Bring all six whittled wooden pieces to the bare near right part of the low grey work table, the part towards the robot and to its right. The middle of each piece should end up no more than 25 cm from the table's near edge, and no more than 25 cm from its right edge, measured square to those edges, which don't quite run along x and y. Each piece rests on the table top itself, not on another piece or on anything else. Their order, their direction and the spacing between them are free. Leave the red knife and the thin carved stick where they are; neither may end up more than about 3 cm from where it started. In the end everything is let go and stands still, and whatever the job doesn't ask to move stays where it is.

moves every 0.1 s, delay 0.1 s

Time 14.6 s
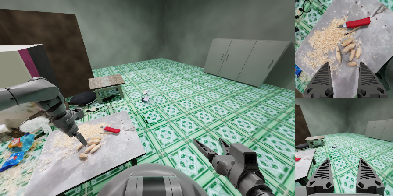C533 R572614329499536593600500501119e552566168 L386649347495600508591508460116e381528273 E500533

L486517512501493499492
L482526517501490499492
L486529513501490499492
L495529507500492499492
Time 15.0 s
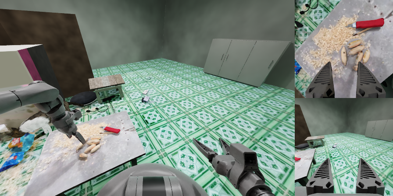C533 R572614329499536593600500501119e552566168 L379657352494599509596508472104e383531277 E500533

L499523504500496499492
L502519503500499499492
L502516501500500499492
L502515501500500500492e503501507
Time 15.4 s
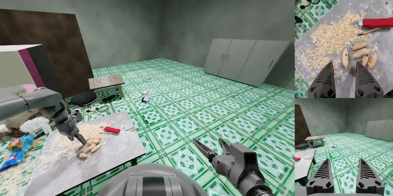C533 R572614329499536593600500501119e552566168 L378663354494599509597508476091e384534280 E500533

L501515501500500500492e504500507
L502508510502500499492
L502508507501500499492
L501509503500501500492
